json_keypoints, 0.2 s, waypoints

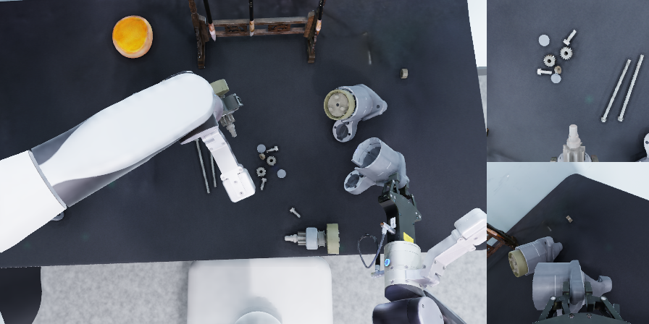R 385 -248 128, 86 -15 -49, -41 -78 -47, 19. L 517 92 124, 26 -9 -96, -43 88 -20, 45. Camera 294 10 868, 16 5 -99, 4 -100 -4
{"right": {"points": [281.4, -229.8, 185.9, 392.8, -232.6, 137.1, 376.8, -263.4, 118.3]}, "left": {"points": [485.6, 102.8, 239.2, 503.0, 120.8, 117.5, 531.0, 63.7, 130.3]}}

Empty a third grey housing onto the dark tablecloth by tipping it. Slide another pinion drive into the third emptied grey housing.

{"right": {"points": [291.0, -209.8, 195.3, 399.8, -215.5, 144.1, 392.7, -231.5, 134.5]}, "left": {"points": [477.9, 110.6, 244.1, 504.8, 110.0, 126.7, 514.7, 93.1, 130.8]}}
